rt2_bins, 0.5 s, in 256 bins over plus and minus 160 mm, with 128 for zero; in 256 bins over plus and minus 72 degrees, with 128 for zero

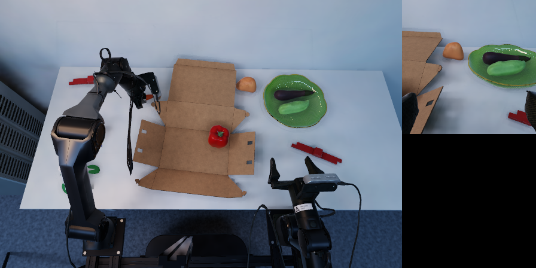R 180 -288 166, 97 4 -25, 4 -100 0, 100. L 467 205 46, 9 -13 -99, 96 28 5, 21. Camera -2 -2 863, 36 -2 -93, -1 -100 2

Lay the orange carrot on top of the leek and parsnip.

0 128 128 128 128 128 128 0 129 128 134 128 127 128 255
